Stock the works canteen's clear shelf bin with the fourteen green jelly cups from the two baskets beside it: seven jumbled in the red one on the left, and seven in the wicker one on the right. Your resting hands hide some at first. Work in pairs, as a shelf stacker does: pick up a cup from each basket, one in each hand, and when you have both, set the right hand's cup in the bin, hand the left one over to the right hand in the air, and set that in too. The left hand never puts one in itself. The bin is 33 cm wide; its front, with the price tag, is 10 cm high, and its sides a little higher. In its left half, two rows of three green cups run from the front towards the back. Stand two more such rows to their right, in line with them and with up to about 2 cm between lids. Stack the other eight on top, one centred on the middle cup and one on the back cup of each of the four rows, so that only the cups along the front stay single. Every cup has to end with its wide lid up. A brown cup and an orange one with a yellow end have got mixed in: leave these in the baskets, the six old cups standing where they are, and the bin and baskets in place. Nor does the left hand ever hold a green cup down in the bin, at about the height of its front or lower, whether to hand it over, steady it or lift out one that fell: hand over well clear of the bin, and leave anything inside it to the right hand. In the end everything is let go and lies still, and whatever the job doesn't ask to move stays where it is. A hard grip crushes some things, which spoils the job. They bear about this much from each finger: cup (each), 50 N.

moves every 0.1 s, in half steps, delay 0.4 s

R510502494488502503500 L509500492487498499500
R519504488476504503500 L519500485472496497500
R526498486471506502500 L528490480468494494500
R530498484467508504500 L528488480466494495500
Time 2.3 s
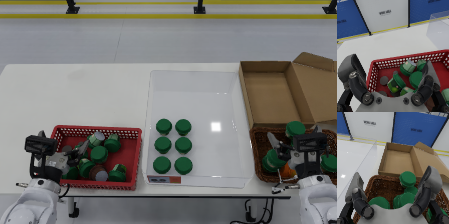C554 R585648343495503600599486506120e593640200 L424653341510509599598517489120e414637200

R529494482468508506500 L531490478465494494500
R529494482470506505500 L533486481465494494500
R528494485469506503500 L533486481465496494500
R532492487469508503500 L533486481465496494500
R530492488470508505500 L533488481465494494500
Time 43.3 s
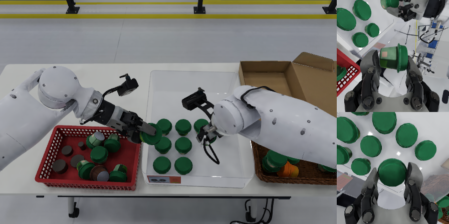C554 R526669347481594530584499555059e594587277 L490637332582555482549418471054e405596271

L517492501500504496490
L516492499500504496490
L516492499500504496490
L514490500498504494490
L514488500498504494490e512486511
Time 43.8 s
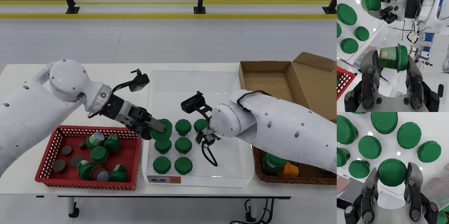C554 R526670347481594530584499555059e593589277 L495634332584550478543415470054e410595274

L511490502e506480510
L504498502
hold
hold
hold
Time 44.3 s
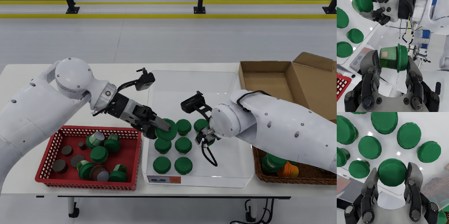C554 R526670347481594530584499555059e593589277 L497633331584547474539413469054e412594276

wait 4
R499518503500494500490
R498536504500488500490
R504548502499490498490
R506544501499494498490
R503536501499496498490
R503528501499496498490
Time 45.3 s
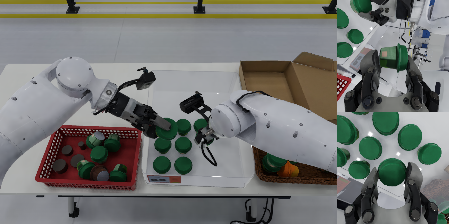C554 R525674347479593529581499559059e592590277 L497633331585547475539413469054e412593276

R503522501
R504518500
R503516501
R503518501
R503518501
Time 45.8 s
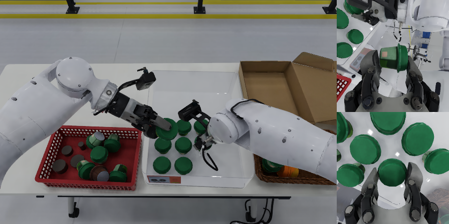C554 R525681348479594528578499562059e590593277 L497633331585547475539413469054e412593276

R503518498
R503510498
R503504498
hold
hold
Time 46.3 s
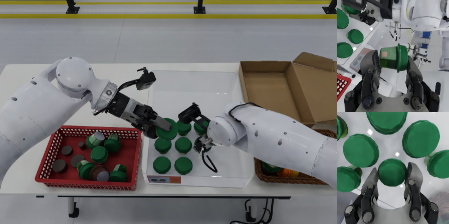C554 R525685348479594528578499562059e588595277 L497633331585547475539413469054e412593276

R503500501500500500514
R503500501500500500508
R503480501500500500505
R502462499
R500438500
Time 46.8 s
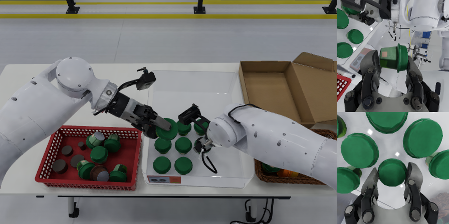C554 R525685348479594528579499562061e589595277 L497633331585547475539413469054e412593276

R499426498 Le498484504
R498430501 Le499480506
R500432493504496502500 L496504500
R503430482504492502500
R502426477505492504500
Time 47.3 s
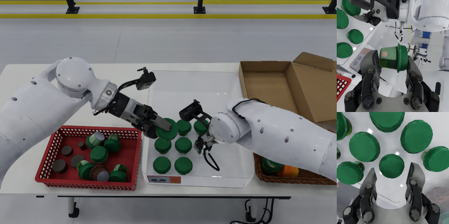C554 R526676347480594528579499562067e592591277 L498632331585546475538413469054e412593276

R497424473506492506500e542484480
R500428469506492506500e542488476
R499428468504490507500
R501428468505490504500 L510500501e504484507
R502426470506492506500 L521502499e510484508
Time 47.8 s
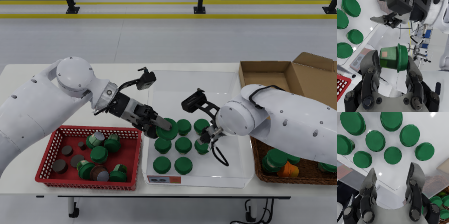C554 R527657342476592530575498566067e601583274 L498633331585547474539413469054e412590277

R501428468506492506500 L525506498
R501428468506490506500 L540506496
R499428468506490506500 L550504497
R502430470506492506500 L553506495
R502438473505492504500e522494479 L554508496
